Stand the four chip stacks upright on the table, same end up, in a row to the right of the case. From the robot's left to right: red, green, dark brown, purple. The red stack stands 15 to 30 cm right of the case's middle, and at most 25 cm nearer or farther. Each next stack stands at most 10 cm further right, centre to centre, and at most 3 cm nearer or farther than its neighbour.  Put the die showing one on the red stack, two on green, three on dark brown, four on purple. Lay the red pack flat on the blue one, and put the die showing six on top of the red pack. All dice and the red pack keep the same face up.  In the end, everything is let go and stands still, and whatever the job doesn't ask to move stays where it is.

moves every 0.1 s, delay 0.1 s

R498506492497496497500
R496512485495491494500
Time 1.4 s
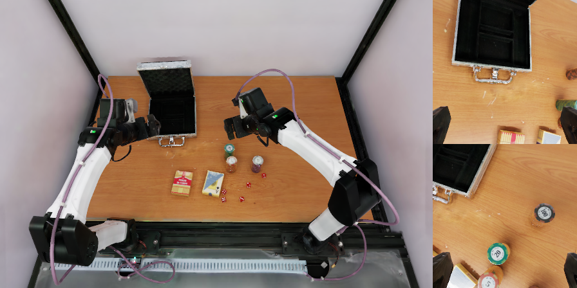C560 R514690383467578554591510541089 L439686377526575561593463506089

R494521474492487491489
R491528465491483489489
R492526470492486490493
R493530468492486490492
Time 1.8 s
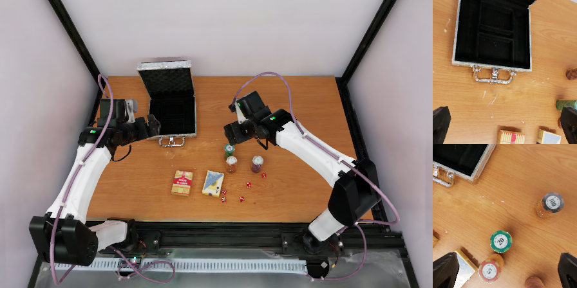C560 R513696376468584545586506550079 L439686377526575561593463506089

R494530469492486490493
R495527472493488491495
R495529473493487491495
R496528478493488491495
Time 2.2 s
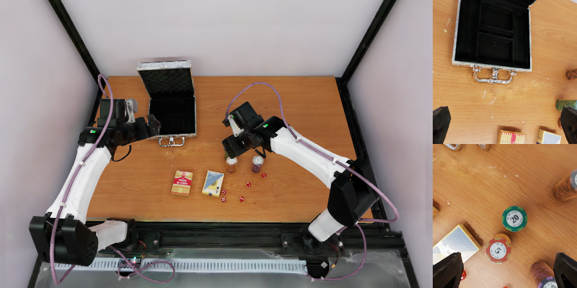C560 R511703368470588536581503558071 L439686377526575561593463506089

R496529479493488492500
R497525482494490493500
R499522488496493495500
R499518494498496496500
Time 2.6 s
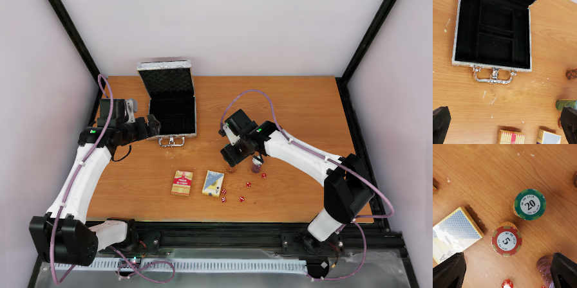C560 R510710364473592529576502565068 L439686377526575561593463506089

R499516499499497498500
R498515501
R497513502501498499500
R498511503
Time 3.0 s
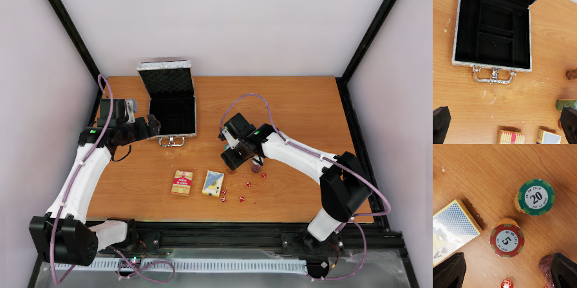C560 R511714363475593527576501565068 L439686377526575561593463506089

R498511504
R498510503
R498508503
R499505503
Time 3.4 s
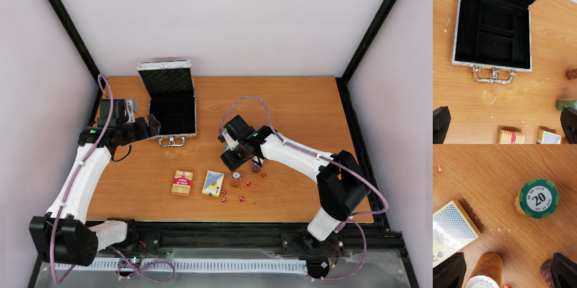C560 R510717364475593528576501565068 L439686377526575561593463506089

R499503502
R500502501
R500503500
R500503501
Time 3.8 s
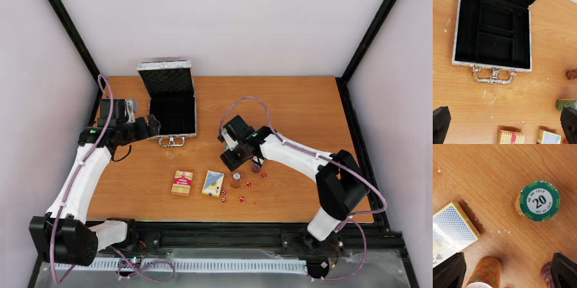C560 R510717364474592528575501566068 L439686377526575561593463506089

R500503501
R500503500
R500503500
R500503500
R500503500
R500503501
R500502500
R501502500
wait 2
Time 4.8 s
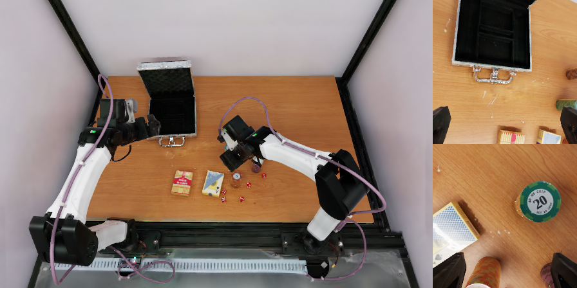C560 R510717364474593528575501566068 L439686377526575561593463506089

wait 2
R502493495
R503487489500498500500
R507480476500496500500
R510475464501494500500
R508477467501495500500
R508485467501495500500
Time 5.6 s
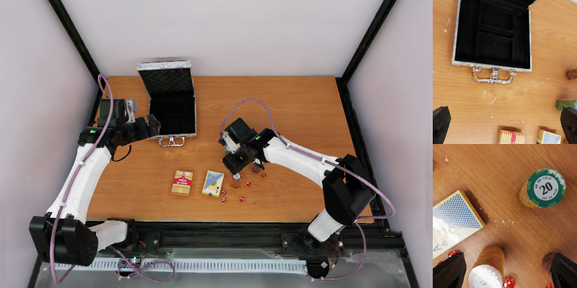C560 R512713357473592527572501569068 L439686377526575561593463506089

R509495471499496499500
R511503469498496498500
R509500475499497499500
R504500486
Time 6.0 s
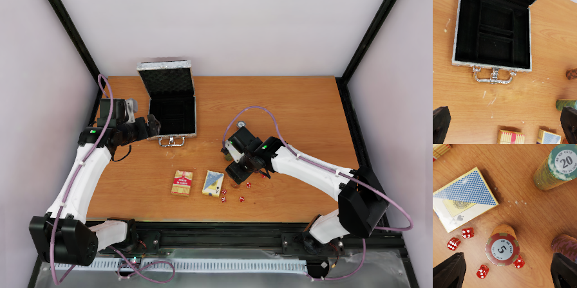C560 R514713349473593525569501573068 L439686377526575561593463506089

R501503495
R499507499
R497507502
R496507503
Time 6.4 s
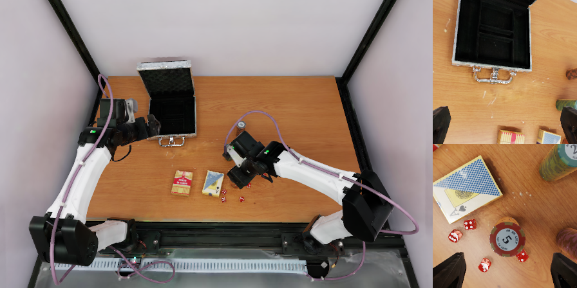C560 R515715348473593525568501573068 L439686377526575561593463506089

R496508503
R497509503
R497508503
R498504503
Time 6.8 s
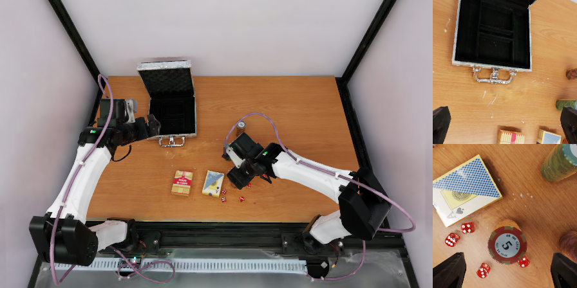C560 R514718348473593525568501573068 L439686377526575561593463506089

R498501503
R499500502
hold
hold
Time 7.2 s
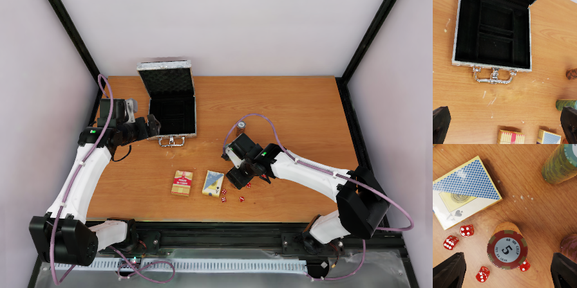C560 R514718349472593525568501573068 L439686377526575561593463506089

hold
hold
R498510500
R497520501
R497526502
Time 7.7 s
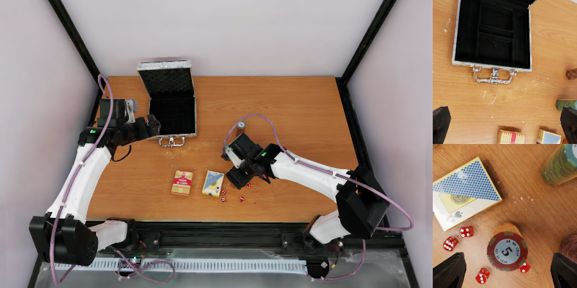C560 R514720349472593525568501573068 L439686377526575561593463506089

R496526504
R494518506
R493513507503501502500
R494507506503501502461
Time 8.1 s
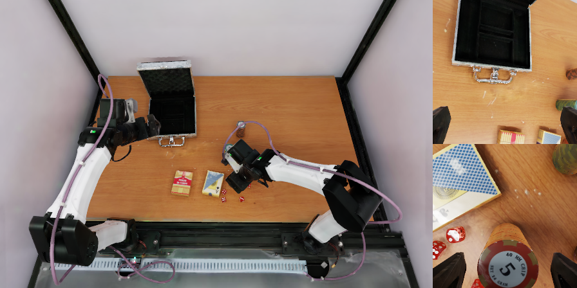C560 R514729349474593524568501573068 L439686377526575561593463506089

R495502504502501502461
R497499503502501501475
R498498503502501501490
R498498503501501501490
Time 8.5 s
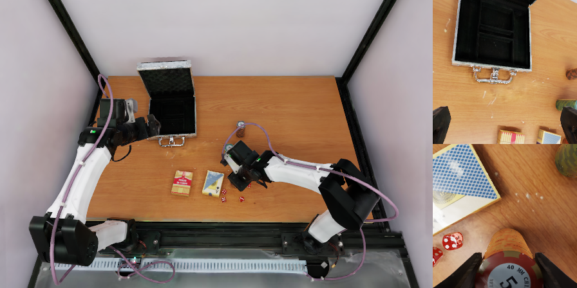C560 R513730349473593524568501573040 L439686377526575561593463506089

R498498503501501501490
R496483504502501502490
R494468506503500503490
R486449517504495504490
R476430529505490505490
R474434529507491507490
R470442536505487507490
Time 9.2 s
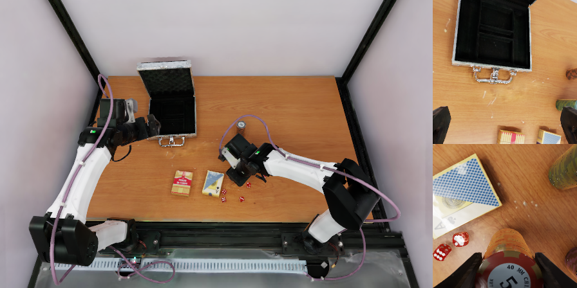C560 R510720353472593524565500576040 L439686377526575561593463506089

R473457534501484502490
R471467537498482500490
R468465540501482503490
R469467535502482504490
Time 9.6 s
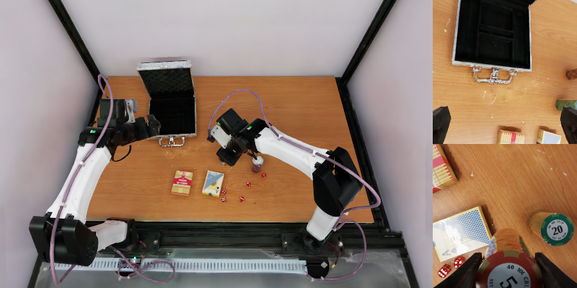C560 R500710367467592521554500584040 L439686377526575561593463506089

R479473520501486504490
R479486520501486504490
R479498520500485504490
R476503525501484504490
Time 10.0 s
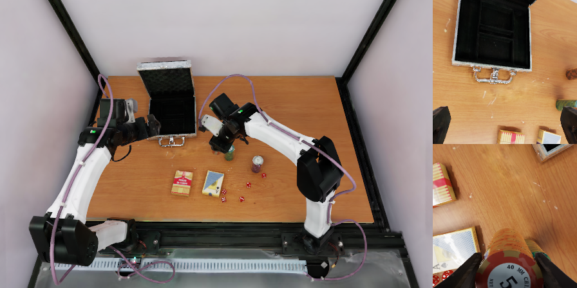C560 R495709374466593516542500591040 L439686377526575561593463506089

R479512522502487505490
R485517513503491506490
R489516507503494507490
R489511506504496507490
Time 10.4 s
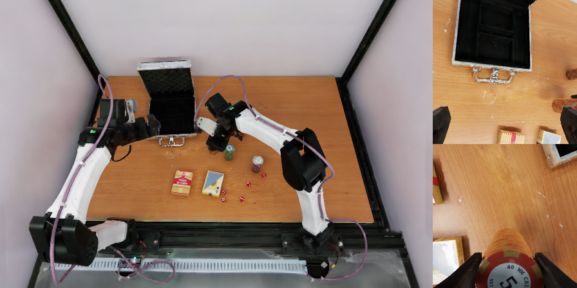C560 R492718378466593511534501594040 L439686377526575561593463506089

R488510508504497507490
R486507510504498506490
R486506510504498506490
R487504510504499505490
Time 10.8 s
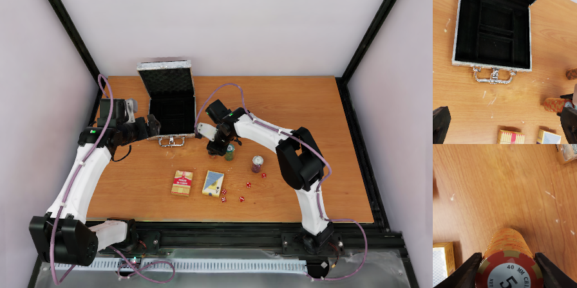C560 R491726378465593511531501595040 L439686377526575561593463506089

R488501508504499505490
R491498505503499504490
R494496504502499503490
R496496503
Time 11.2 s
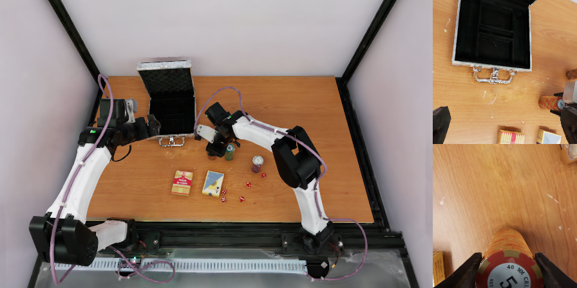C560 R491730379465593511531501595040 L439686377526575561593463506089

R498497502501500501490
R499500501500500501490
hold
hold
hold
hold
R498499500
R498500500
R498499500
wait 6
R499500500500500500524
R499500500500499500524
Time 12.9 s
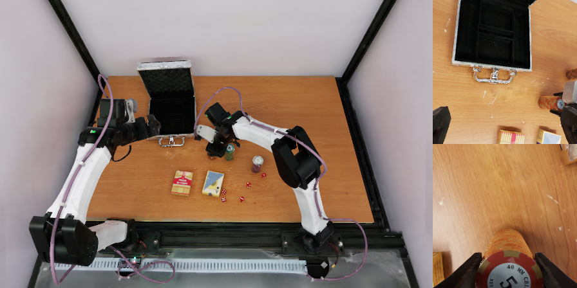C560 R491730379464593511531500595043 L439686377526575561593463506089

R500500500500500500519
R501501498
R502501497
R502501497
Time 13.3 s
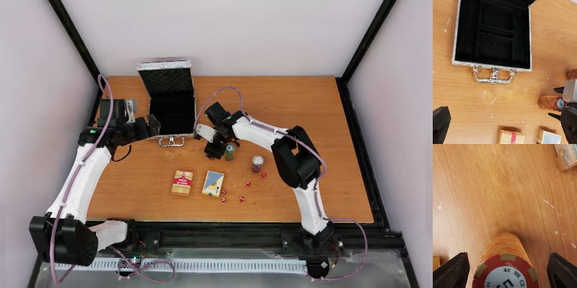C560 R490729380463592513531499595062 L439686377526575561593463506089

R503501497
R503488497
R503475497
R505456499498502499500
R506437502499505499500
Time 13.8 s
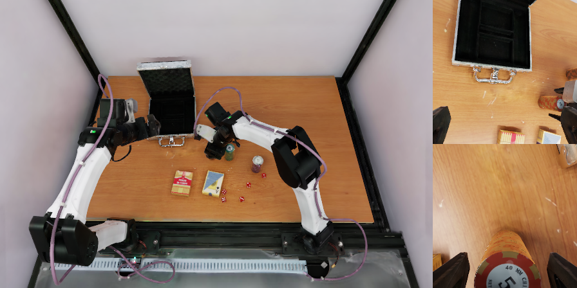C560 R490728380464593511531500595062 L439686377526575561593463506089

R516438510500510500500
R529447514499515499500
R539459516499518498500
R545466522499521498500
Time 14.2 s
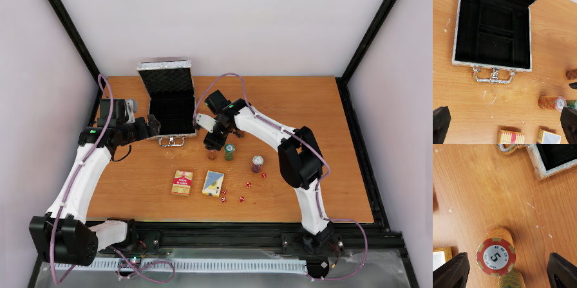C560 R494716384465593514538501592062 L439686377526575561593463506089

R544469525501521498500
R544468526502521499500
R532469519503516499500
R532470520503516500500
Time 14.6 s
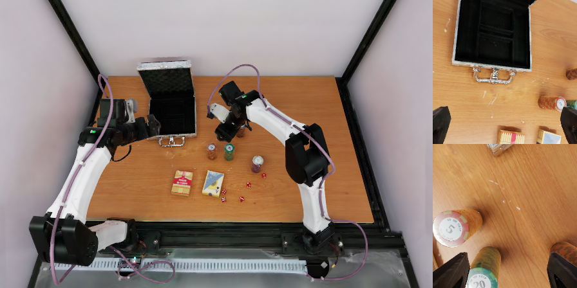C560 R504715391469593517552502585062 L439686377526575561593463506089

R533472521503516500500
R538474525504518500500
R539482526504521499505
R537488524503521499500
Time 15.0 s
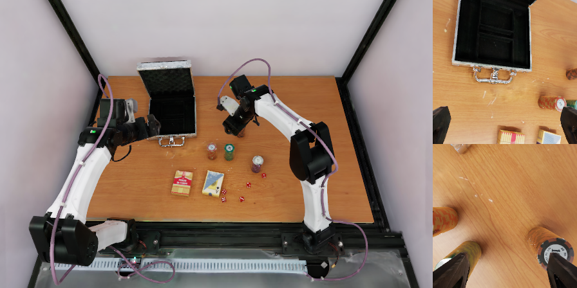C560 R513714397471593521563502578063 L439686377526575561593463506089

R529492520504519499500
R521495515503516499500
R513500510502511499500
R508503505501507499500
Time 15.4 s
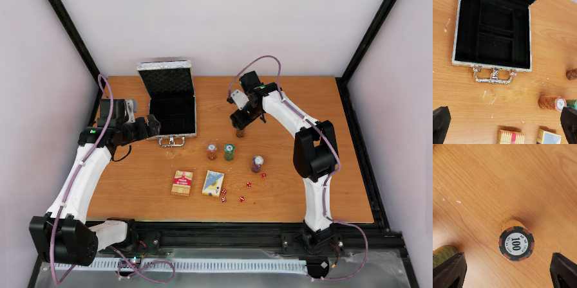C560 R520714403474593527574501568067 L439686377526575561593463506089

R504506503500505499500
R504509501500504499500
R503509501499504499500
R502510500499503499500
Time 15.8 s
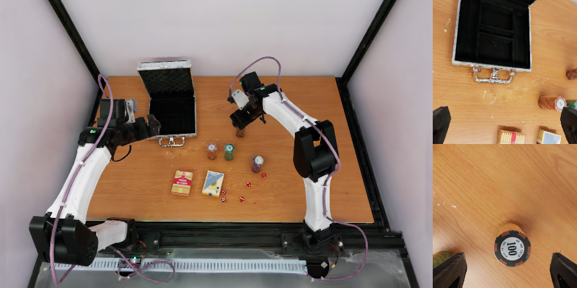C560 R520716404474592529575500566067 L439686377526575561593463506089

R502509501499503499500
R502509500499503499500
R503508499499503498500
R503506499498503498500
